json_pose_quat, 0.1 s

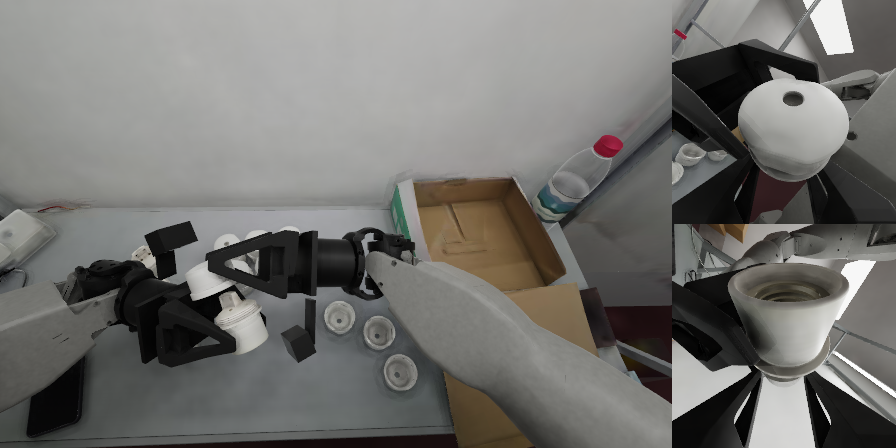R 446 6 253, -14 93 33, -43 -36 83, 47. L 386 -17 212, -33 -90 28, -66 43 62, 47. Camera 291 -103 565, 54 -4 -84, -3 -100 3
{"right": {"position": [0.446, 0.006, 0.253], "rotation": [0.141, -0.183, 0.550, 0.803], "gripper": 0.047}, "left": {"position": [0.386, -0.017, 0.212], "rotation": [0.773, 0.491, -0.345, 0.207], "gripper": 0.047}}

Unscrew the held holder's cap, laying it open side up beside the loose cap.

{"right": {"position": [0.449, 0.002, 0.253], "rotation": [0.147, -0.180, 0.552, 0.801], "gripper": 0.004}, "left": {"position": [0.384, -0.015, 0.208], "rotation": [0.772, 0.497, -0.340, 0.204], "gripper": 0.004}}
